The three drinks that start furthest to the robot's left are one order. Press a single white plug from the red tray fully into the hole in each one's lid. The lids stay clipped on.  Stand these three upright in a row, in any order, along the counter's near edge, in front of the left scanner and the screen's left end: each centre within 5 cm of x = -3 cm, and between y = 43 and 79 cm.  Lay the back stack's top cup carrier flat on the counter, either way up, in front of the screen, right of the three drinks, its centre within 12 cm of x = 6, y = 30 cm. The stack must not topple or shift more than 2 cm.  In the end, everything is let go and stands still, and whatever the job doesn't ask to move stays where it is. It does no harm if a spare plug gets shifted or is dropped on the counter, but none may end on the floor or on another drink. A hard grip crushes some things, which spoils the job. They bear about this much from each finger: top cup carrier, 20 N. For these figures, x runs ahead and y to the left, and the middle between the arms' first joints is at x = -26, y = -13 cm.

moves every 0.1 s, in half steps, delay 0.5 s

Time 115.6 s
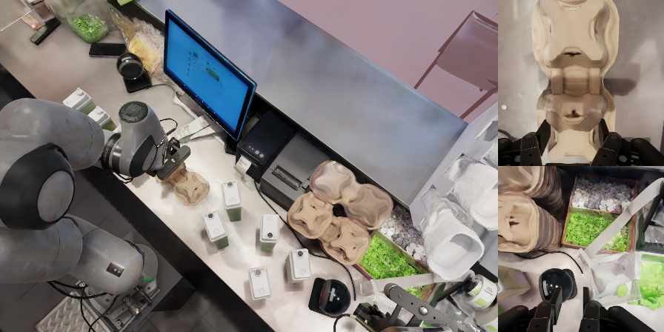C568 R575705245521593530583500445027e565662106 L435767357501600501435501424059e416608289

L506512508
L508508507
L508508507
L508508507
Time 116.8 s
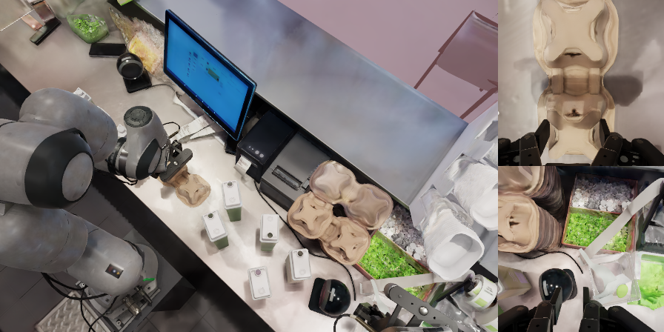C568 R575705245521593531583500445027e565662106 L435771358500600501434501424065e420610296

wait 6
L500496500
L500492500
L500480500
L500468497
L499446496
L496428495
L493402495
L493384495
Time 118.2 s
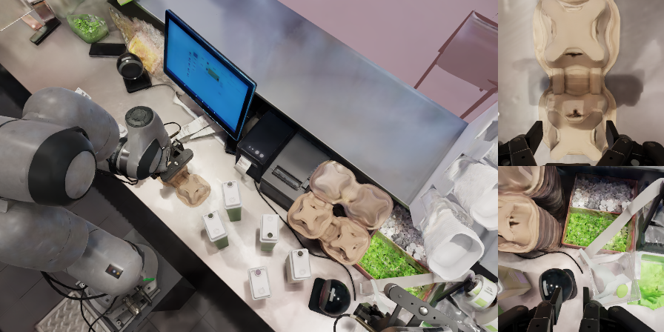C568 R575705245521593531583500445027e565662106 L435771358500600502434501425075e420610296

L493372495
L492368493
L491378492
L489392493
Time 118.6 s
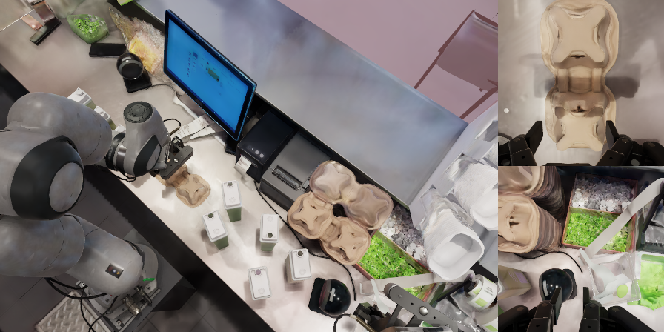C568 R575705245521593531583500445027e565662106 L436764359500600501434501425075e415609287

L489416493
L488434494502500506500
L489458496501498507500
L487474497501498507500
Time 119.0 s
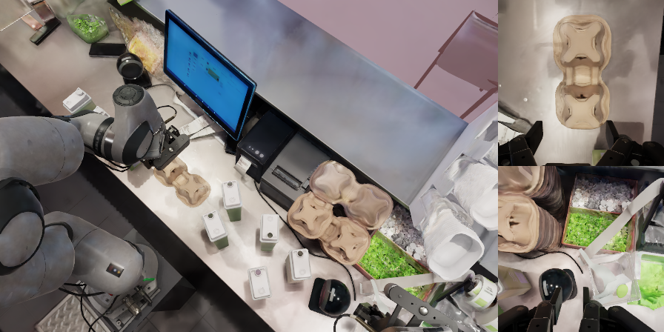C568 R575705245521593531583500445027e565662106 L437747359502600500434502425075e407608270

L487486500501498507500
L487492500499498508500
L487494500499498508500
L487494500499498508500
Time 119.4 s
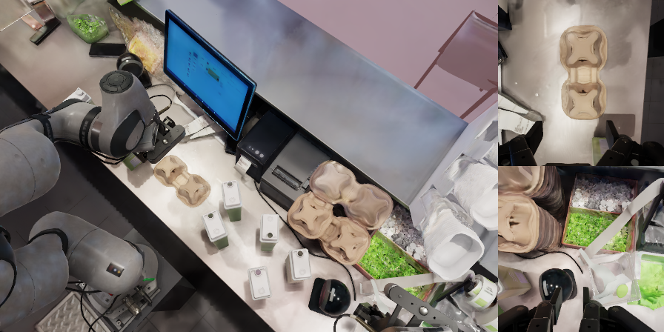C568 R575705245521593531583500445027e565662106 L437736358504600501434503425075e402610259

L487494503501498507500
L490494503501500507500
L493496501
L496498501
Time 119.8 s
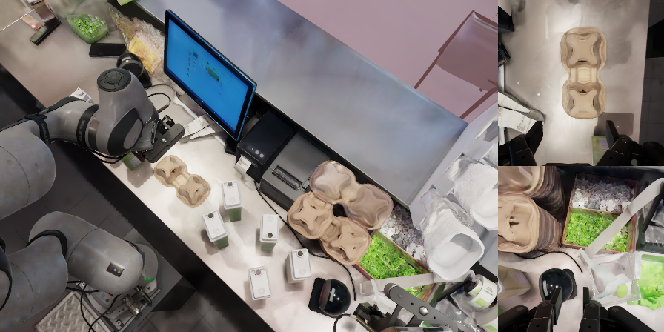C568 R575705245521593531583500445027e565662106 L437735358504600501434503425075e401611257

hold
hold
hold
hold
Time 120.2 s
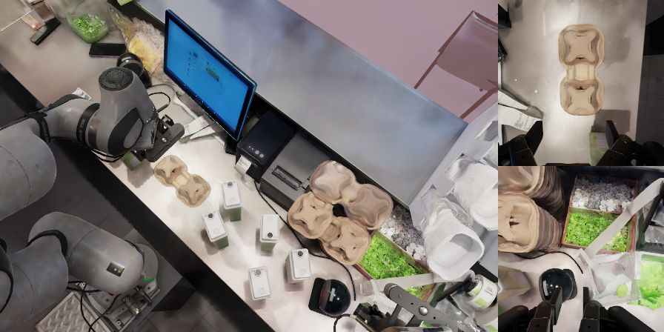C568 R575705245521593531583500445027e565662106 L435734358500600501434501425075e401611257

hold
hold
hold
hold
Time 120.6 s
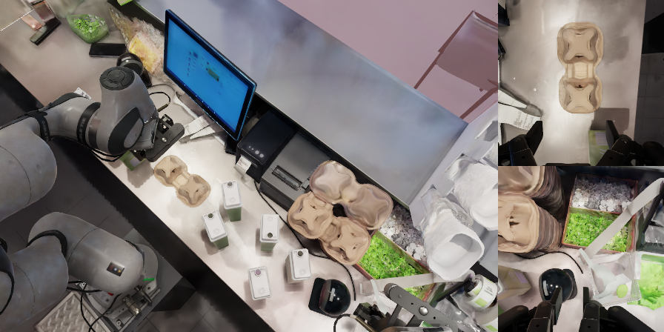C568 R575705245521593531583500445027e565662106 L435734358500600501434501425075e401611257

hold
hold
hold
hold
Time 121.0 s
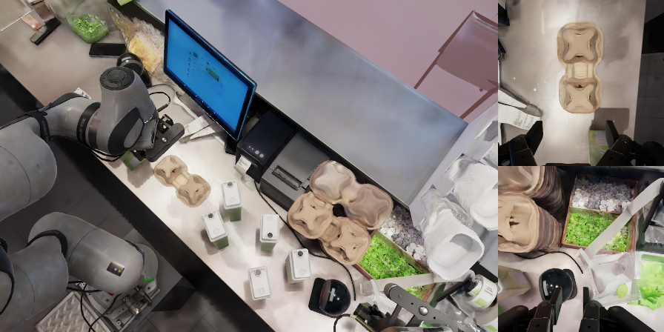C568 R575705245521593531583500445027e565662106 L435734358500600501434501425075e401611257

hold
hold
hold
hold
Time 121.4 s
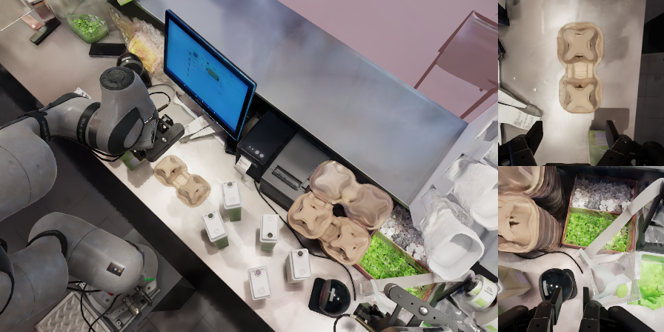C568 R575705245521593531583500445027e565662106 L435734358500600501434501425075e401611257

done
